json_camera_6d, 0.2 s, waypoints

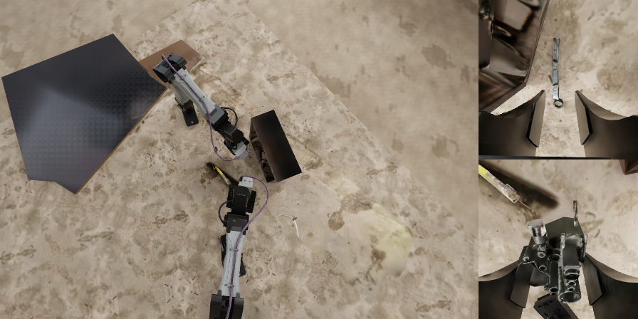R 9 190 951, 10 -27 96, 98 19 -5, 67. L -1 -68 1023, 47 49 74, -75 66 4, 42. Camera 1070, 0 -21 -98
{"right": {"position": [0.009, 0.190, 0.951], "rotation": [0.168, -0.943, -0.289, 0.980, 0.191, -0.051], "gripper": 0.067}, "left": {"position": [-0.001, -0.068, 1.023], "rotation": [0.467, 0.573, -0.674, -0.751, 0.659, 0.039], "gripper": 0.042}}

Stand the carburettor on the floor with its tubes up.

{"right": {"position": [0.002, 0.224, 0.962], "rotation": [0.134, -0.983, -0.123, 0.989, 0.140, -0.041], "gripper": 0.025}, "left": {"position": [-0.006, -0.071, 1.028], "rotation": [0.476, 0.582, -0.660, -0.754, 0.656, 0.035], "gripper": 0.042}}
